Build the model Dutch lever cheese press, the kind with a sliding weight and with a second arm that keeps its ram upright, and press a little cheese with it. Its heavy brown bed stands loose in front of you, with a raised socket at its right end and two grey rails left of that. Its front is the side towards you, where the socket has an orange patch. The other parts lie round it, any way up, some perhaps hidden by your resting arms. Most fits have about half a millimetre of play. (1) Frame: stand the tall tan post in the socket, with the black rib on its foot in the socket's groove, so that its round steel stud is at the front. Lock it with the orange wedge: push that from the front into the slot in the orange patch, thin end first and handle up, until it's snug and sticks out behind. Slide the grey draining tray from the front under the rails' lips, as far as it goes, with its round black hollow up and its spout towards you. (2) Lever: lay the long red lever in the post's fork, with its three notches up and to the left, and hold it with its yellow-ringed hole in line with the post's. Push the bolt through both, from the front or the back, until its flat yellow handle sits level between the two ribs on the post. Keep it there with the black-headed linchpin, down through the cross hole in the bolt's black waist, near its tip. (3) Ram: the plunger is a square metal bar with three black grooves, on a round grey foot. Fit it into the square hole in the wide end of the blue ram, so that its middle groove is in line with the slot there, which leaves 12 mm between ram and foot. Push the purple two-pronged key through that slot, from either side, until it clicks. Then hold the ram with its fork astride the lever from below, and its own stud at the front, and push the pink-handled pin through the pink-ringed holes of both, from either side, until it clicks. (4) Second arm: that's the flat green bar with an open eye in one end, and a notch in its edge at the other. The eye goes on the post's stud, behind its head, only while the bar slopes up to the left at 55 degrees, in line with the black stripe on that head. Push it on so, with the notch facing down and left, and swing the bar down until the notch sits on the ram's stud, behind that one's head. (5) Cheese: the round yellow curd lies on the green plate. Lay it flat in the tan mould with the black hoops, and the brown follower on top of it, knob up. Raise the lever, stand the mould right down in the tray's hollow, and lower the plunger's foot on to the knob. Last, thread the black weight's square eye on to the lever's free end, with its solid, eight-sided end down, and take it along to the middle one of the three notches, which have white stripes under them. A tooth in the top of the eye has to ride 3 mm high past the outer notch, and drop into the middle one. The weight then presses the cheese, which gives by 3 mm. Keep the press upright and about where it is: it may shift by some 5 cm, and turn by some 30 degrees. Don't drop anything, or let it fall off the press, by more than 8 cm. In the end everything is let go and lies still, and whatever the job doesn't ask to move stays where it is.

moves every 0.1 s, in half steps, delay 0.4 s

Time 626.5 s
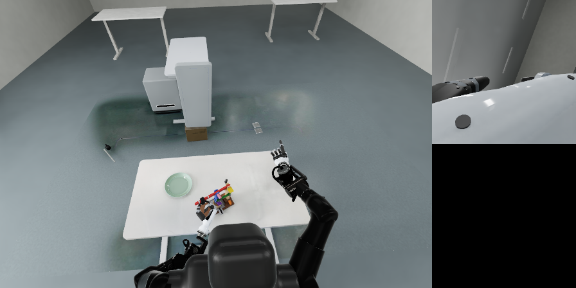C549 R585699428512454588532585541036e594666316 L472757363453500588588506547030e416744270

hold
hold
hold
hold
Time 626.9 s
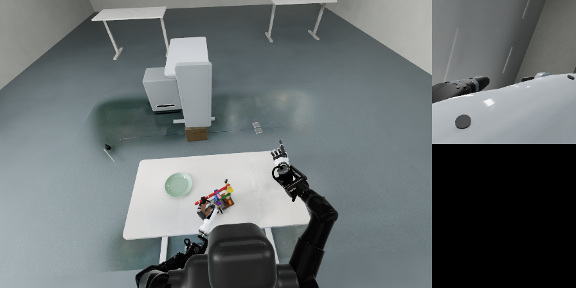C549 R585699428512454588532585541036e594666316 L473757364453500588588506547030e418745270

L500502500
L500504500
L500504500
L498506500
L498508500
L500510498
L500506498498500500514
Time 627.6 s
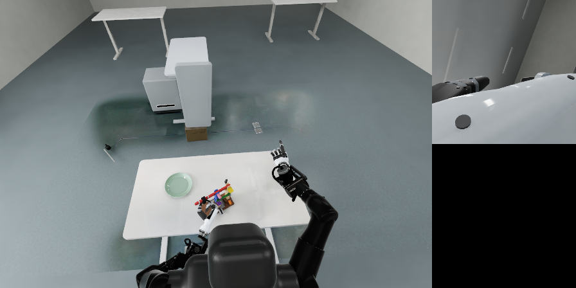C549 R585699428512454588532585541036e594666316 L474758364453500588588506547030e418745271

L500504498
L500502500500500500496
L500504500500500500492
L498504500
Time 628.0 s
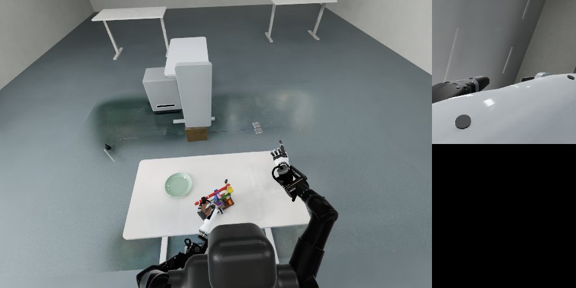C549 R585699428512454588532585541036e594666316 L473758364453500588588506547030e418745271

hold
hold
hold
L500502500500500500509
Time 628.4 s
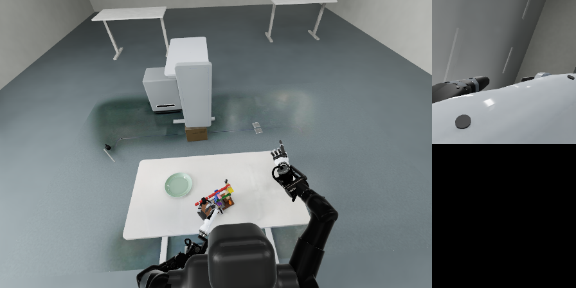C549 R585699428512454588532585541036e594666316 L474758364453500588588505547031e418745270

L500502500500500500509
hold
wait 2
L500500500500500500516
L500500500500500500516
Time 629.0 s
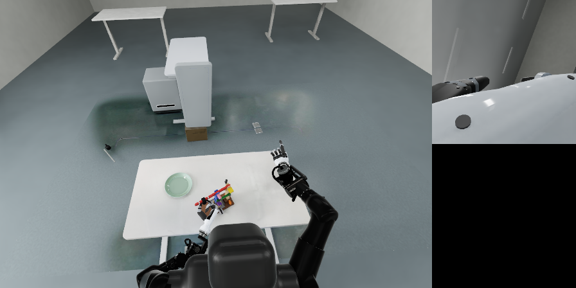C549 R585699428512454588532585541036e594666316 L473759364453500588588505547031e418745270

L500500500500500500509
hold
hold
hold
L500500498
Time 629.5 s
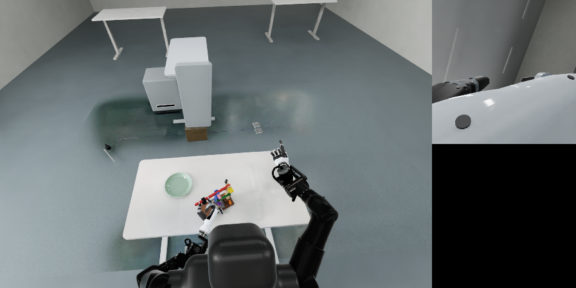C549 R585699428512454588532585541036e594666316 L473759364453500588588506547043e418745270

L502500496
L504502494
L505504490
L505506490
L505508490
L505506492
L505506492
L502504494
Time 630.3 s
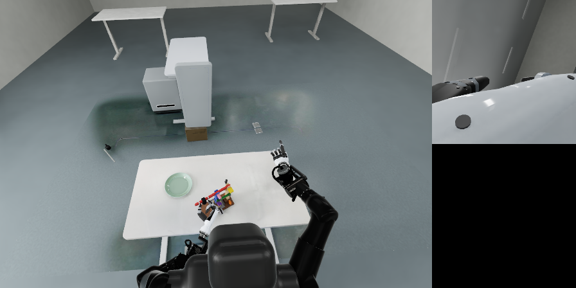C549 R585699428512454588532585541036e594666316 L474760363453500588588506547044e419745270

L502504494
L504504494
L505504492
L505504492
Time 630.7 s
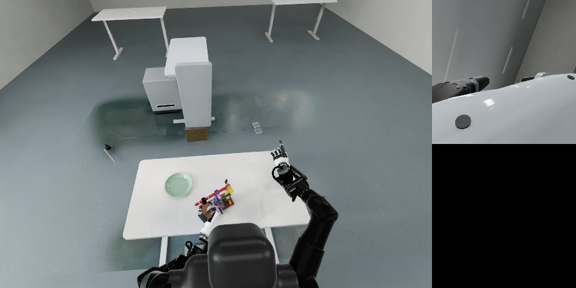C549 R585699428512454588532585541036e594666316 L475761362453500588588506547044e419746269

L505504492
L504504494
L504504494
L505504492
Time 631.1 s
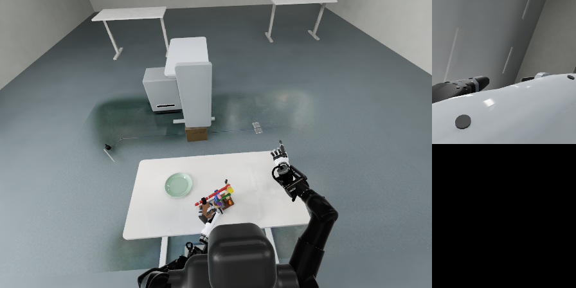C549 R585699428512454588532585541036e594666316 L475762360453500588588506547044e420746268

L502504494
hold
hold
hold
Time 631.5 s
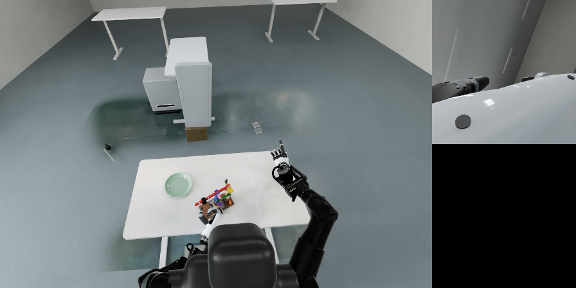C549 R585699428512454588532585541036e594666316 L476763359453500588588506547044e420746267

hold
L461528507497494516500e488494495
L364584524490484551500e461480485
L275622525482474581500e438466475
L295598509483478571500e445468480
L400542499490490531500e473482490
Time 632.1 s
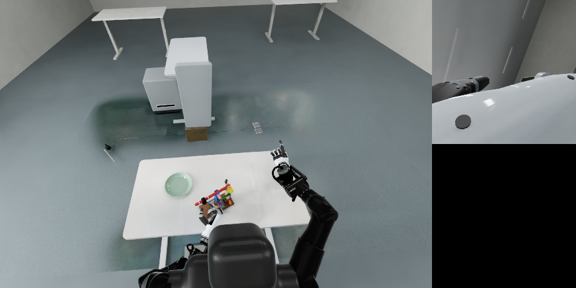C549 R585699428512454588532585541036e594666316 L476763359453500588588506547044e420746267

L476510500497498508500
hold
hold
hold
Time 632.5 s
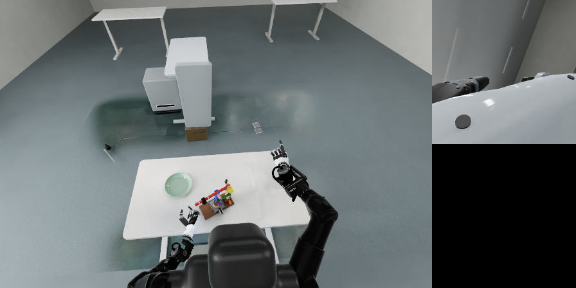C549 R585699428512454588532585541036e594666316 L441781362444485581569546556044e412742264

L450470524510490501500e492494505
L337402562534464507500e481484517
L252342572551446514500e470474524
L296360543543456513500e474476522
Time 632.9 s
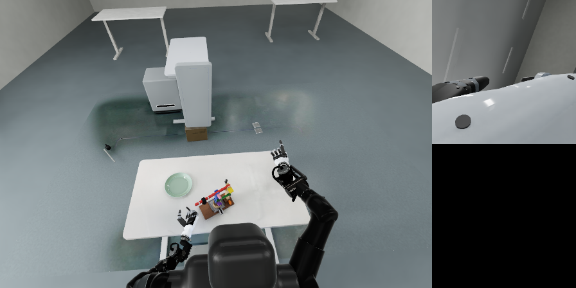C549 R585699428512454588532585541036e594666316 L439782362444484581568548556044e411741263

L413436514519482507500e487488511
L484488503
hold
hold
